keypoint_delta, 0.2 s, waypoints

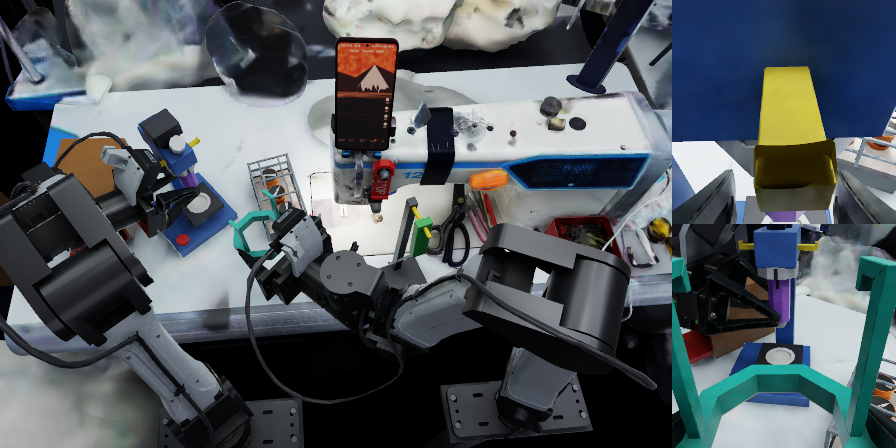R -104 679 343, -75 13 65, 66 0 75, 78. L -244 699 451, 73 27 63, 65 0 -76, 49. Camera 826, 0 88 47, 100 0 0

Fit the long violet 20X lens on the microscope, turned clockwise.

R500500500504500504496500496 L501497500503496497497496504
